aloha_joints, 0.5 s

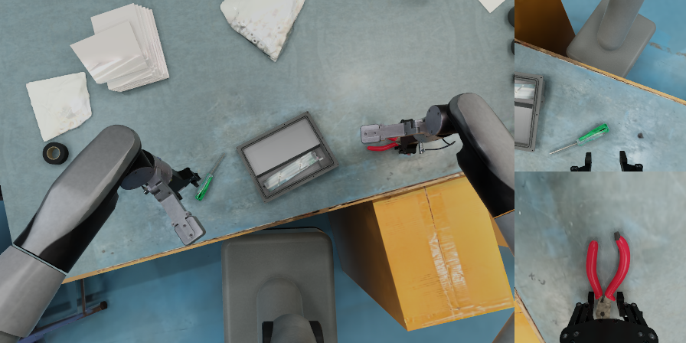R joints 83 40 -103 -60 10 17 70, 510 -306 13, 0 0 -100, 100 4 0, 33. L joints -118 46 139 -87 -24 -29 -67, 390 251 115, -20 -17 -96, -59 81 -3, 42. Camera 381 81 908, 6 0 -100, -2 -100 0
[-2.058, 0.800, 2.419, -1.517, -0.423, -0.503, -1.161, 0.61, 1.456, 0.704, -1.802, -1.051, 0.181, 0.294, 1.223, 0.48]

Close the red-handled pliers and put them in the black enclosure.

[-2.058, 0.800, 2.419, -1.517, -0.423, -0.503, -1.161, 0.63, 1.533, 0.740, -1.800, -1.122, 0.177, 0.324, 1.291, 0.00]
